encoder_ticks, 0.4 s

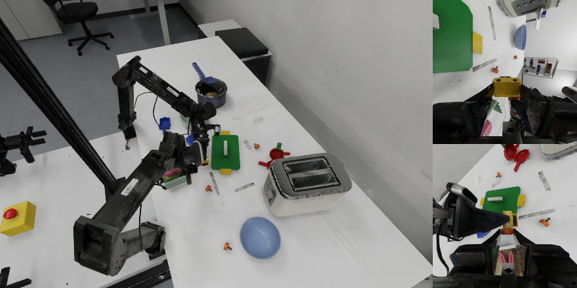R joints 50 64 49 -35 18 63, 236 -104 115, 61 29 -74, -17 -87 -47, 23. L joints -40 107 74 -14 50 -48, 267 -95 102, -16 -87 -47, -10 -46 88, 54. Camera 123 -568 798, 24 58 -78, 92 -39 0
2619,2772,2607,1644,2248,2760,23,1588,3262,2887,1889,2612,1497,54

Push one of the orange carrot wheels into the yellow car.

2613,2775,2607,1651,2249,2756,0,1590,3263,2887,1889,2611,1497,14
